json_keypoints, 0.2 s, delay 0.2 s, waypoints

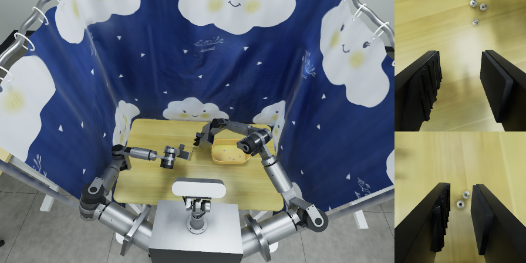R 518 25 94, 7 54 -84, 99 -13 0, 20. L 419 107 107, 40 -11 -91, -26 -97 0, 37. Camera -168 6 1277, 54 1 -84, 5 -100 2
{"right": {"points": [509.4, -38.8, 195.2, 497.5, 28.2, 94.2, 537.6, 22.8, 94.1]}, "left": {"points": [370.5, 120.0, 215.8, 411.1, 79.4, 106.6, 426.0, 134.2, 106.6]}}

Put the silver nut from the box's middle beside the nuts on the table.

{"done": true}
